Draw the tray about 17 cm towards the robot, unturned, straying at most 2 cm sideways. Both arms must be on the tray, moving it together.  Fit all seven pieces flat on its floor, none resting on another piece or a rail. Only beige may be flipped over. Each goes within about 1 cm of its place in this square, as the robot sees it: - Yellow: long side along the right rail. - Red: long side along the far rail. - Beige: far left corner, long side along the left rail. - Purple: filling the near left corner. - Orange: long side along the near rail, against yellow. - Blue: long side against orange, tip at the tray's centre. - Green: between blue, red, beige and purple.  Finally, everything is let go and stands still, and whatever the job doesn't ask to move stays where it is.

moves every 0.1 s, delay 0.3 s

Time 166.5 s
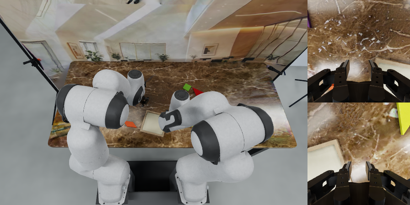C561 R536771364500600501584501445031e553621294 L478772394500600500600500497039e455627316

R525499518500511499500 L482499517500491501500
R525500519499512499505 L481500518500491500505
R525500520499514500505 L481500518499490500505
R525500520499512500500 L482501517499491500500
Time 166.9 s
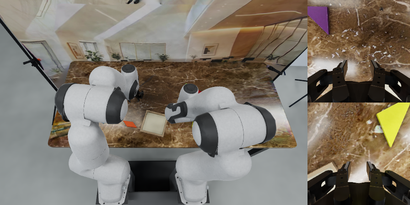C561 R547770372500600501572501431032e555621297 L469771402500600500599500511045e454628319

R525502519499512500500 L483502517500491501500
R524503519500513500500 L485503516500490500500
R525502519500511500500 L484503515500491500500
R526504519500512500500 L484503514499491500506
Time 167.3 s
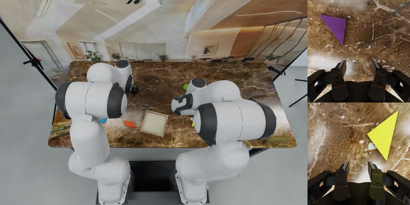C561 R557770380500600500557500418037e557622303 L461771409500600500597500525050e453630323

R524505520499513500500 L487503513499490501506
R524505519499512500500 L489503512500491500500
R525505519499513500500 L487504512500490500500
R524505519500515500500 L486503512500489500500
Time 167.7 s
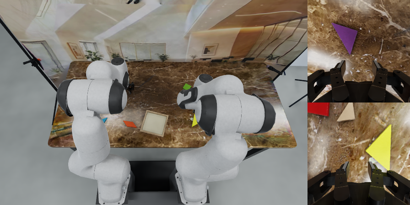C561 R567771388500600500541500409037e559624309 L455772415500600500592500539054e452632327

R518505515500511501500 L490502511500492501500
R515506513500511501500 L493502508499492500500
R513504512500512501500 L494502506499490500500
R515504512499511500500 L491502507500491500500
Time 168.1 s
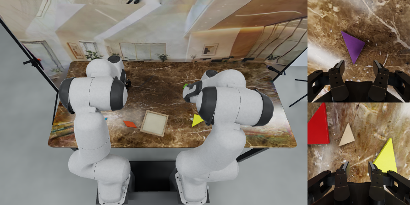C561 R578773395500600500522500402037e562627317 L449774420500600500585500552056e452635331

R508503507499506500500 L496501505500496501500
R505502506500507500500 L498501503500495500500
R505502505500509500500 L497500504500493501500
R508503506500508500500 L495501504500494501500
